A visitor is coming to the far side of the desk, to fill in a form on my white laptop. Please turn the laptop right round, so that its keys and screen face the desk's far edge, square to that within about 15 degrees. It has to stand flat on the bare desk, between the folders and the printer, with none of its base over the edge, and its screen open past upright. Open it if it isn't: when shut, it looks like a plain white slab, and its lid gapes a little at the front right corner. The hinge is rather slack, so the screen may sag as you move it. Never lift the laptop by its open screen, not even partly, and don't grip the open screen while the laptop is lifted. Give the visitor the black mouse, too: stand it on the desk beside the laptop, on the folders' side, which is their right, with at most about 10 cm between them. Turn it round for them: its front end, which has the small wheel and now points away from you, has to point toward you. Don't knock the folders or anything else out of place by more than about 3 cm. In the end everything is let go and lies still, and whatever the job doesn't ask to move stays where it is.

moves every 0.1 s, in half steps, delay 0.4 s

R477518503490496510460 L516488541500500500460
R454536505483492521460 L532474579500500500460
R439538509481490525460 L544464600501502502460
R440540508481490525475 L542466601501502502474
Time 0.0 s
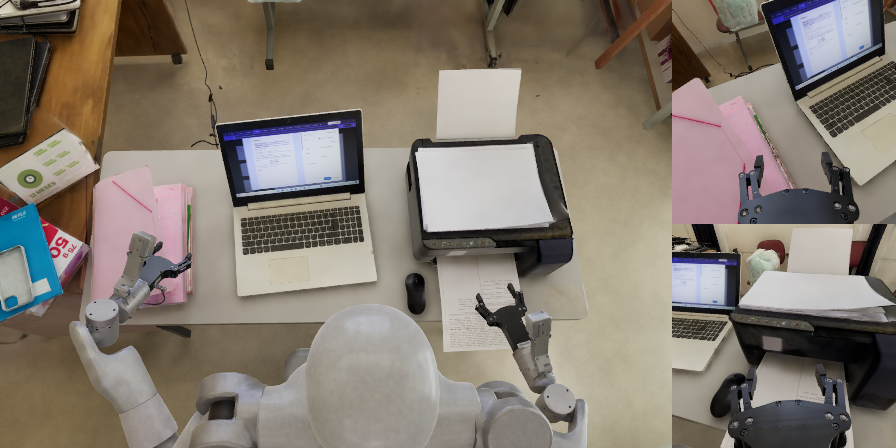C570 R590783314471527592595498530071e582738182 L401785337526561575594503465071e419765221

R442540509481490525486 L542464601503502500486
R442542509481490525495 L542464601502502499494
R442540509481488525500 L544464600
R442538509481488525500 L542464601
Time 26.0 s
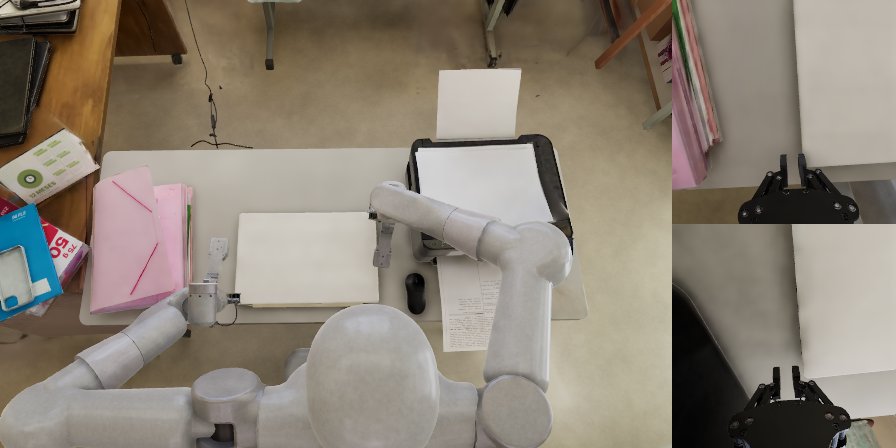C570 R531824372502598520400500508014e584718316 L427821316497597525600503500013e384715249

hold
hold
hold
hold
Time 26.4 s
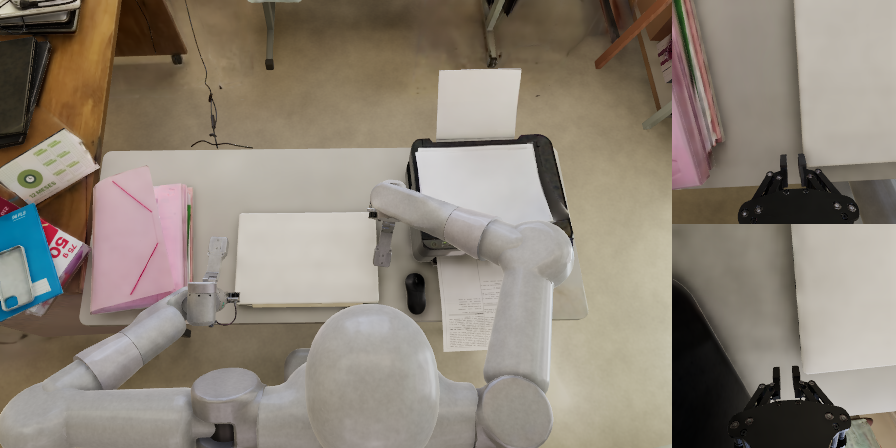C570 R531823372502598520400500507014e584718316 L426820317497597526600503500013e384714249

R491492474500498500540 L514472515507522492540
R484482449500498500540 L529446528513544485540
R480478437500496500540 L527440539518548484540
R483478438500496500522 L534448542517548482527
R490482434500496500510 L539460548515550483515
R496484432 L543468553516550485506
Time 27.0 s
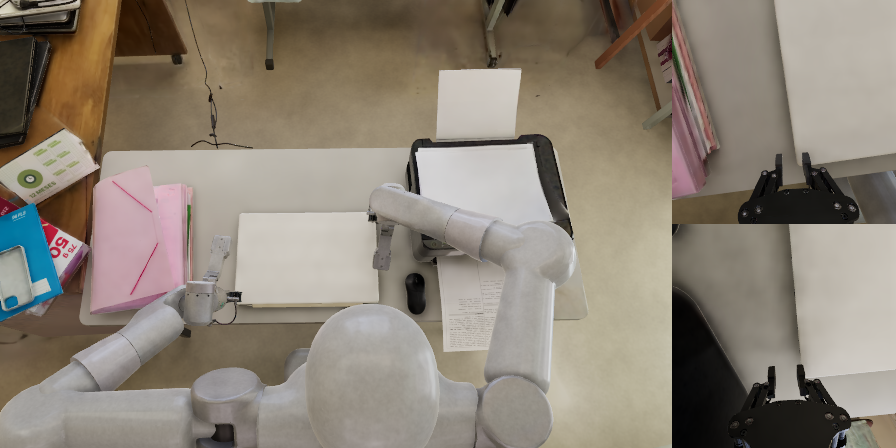C570 R530823369502598520400501507035e586717315 L430817318505596528599498488034e384712248

R502486433500496500500e533498487 L550472555517550482500
R502488433e532500489 L552472556518550481500
R501490432501496502500 L551470557518548481500
R502490430 L554470557518548481500
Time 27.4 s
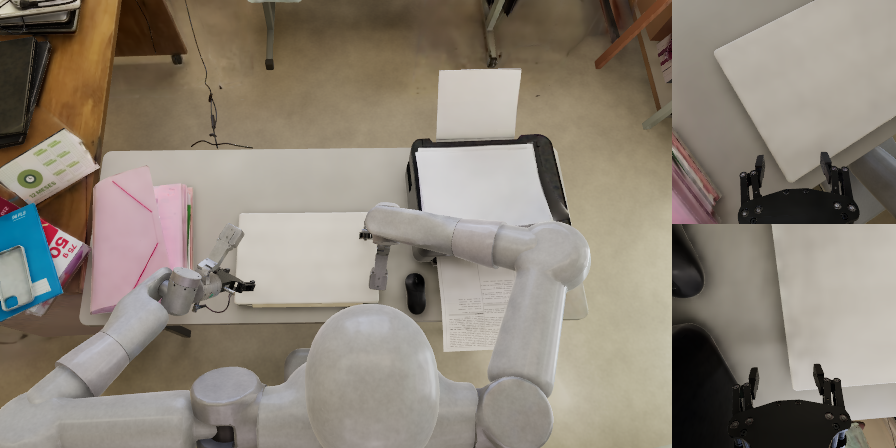C570 R527819355502598519400501505066e591714314 L438807327529590533587490452069e384709246

R519492433500496500500 L552470558518550481500
R530492440 L552472558517550482500
R549496455499496498500 L552470558517550482500
R560498467 L555468559517550479500
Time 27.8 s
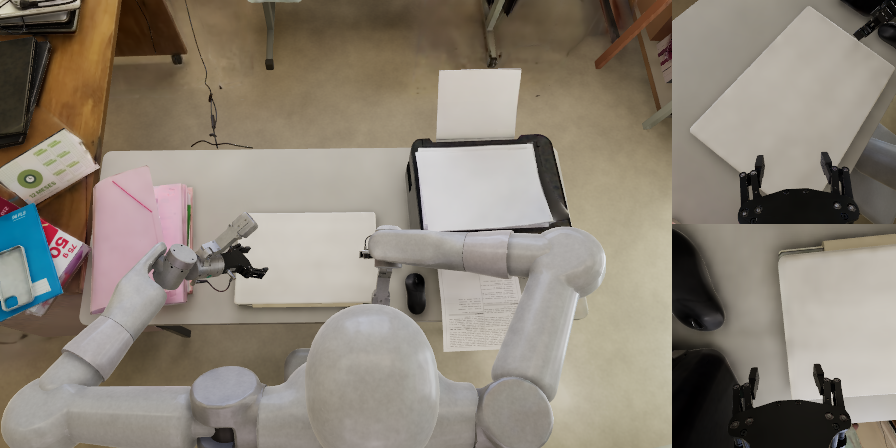C570 R528816341501598520400500503066e597714312 L449801337552581528562488422069e385716253

R567500476502498499500 L553470560517550479500
R569500478500496500500e555476460 L554474557517550482500
R543500487e532482476 L532486536510530490500
R517496499 L512496516503508498500
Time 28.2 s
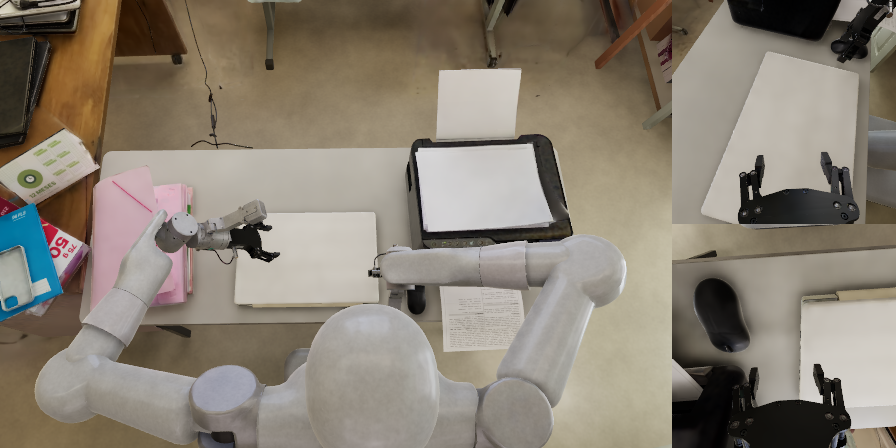C570 R534815330501598520400501500066e604712308 L460795347570570514527492404069e390727266

L498504501
L499504498
L499504498
L499504498
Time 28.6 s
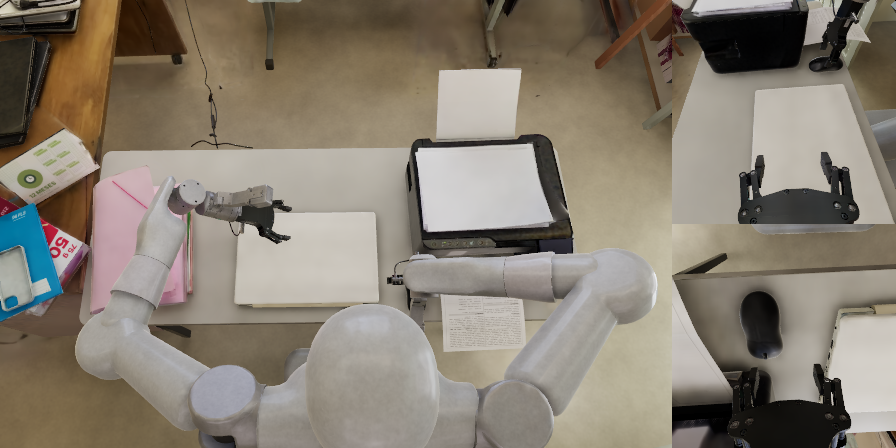C570 R545815327501598519400501498066e612709302 L468790356579561500500500400069e398733281

hold
hold
hold
hold
R518516471
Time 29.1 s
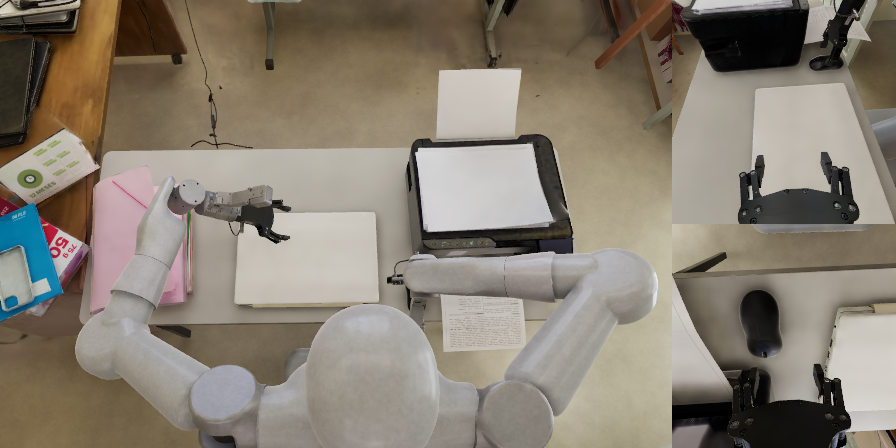C570 R545815327500598520400501498066e613709302 L468791356579562500500499400069e398733281

R535530441503502500500
R539542433
R529546443
R519544468
R509542483e508540487
R506542495e506542488
R507544492
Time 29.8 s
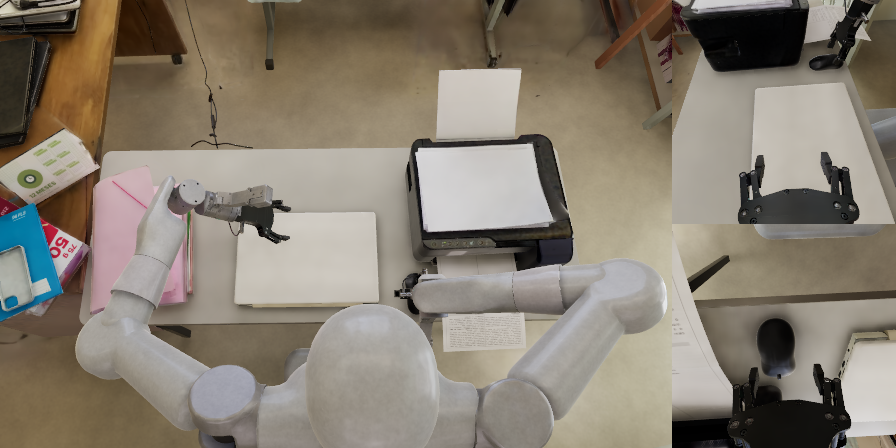C570 R550821318500598522400501498066e617711298 L468791356579562500500499400069e398733281

R504528495
R499510498
hold
hold
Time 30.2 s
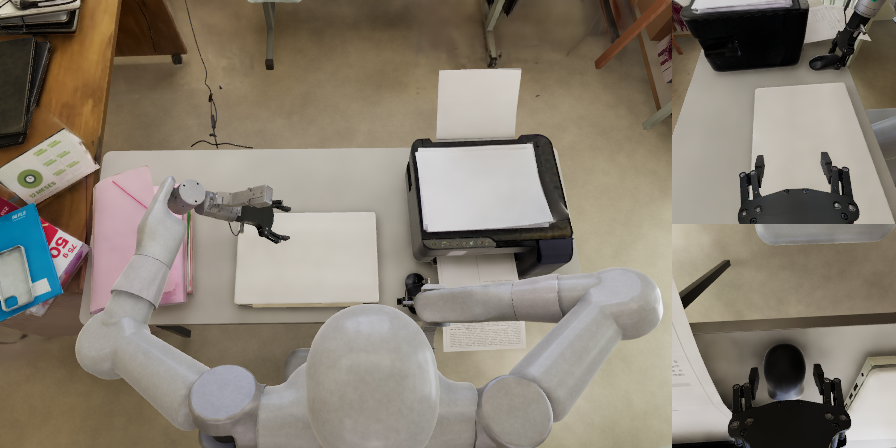C570 R552829315500598521400501498066e618717296 L468791356579562500500499400069e398733281

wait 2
R501502502500500500460
R501502502500500500460
R500500500500500500460
R500500500500500500460
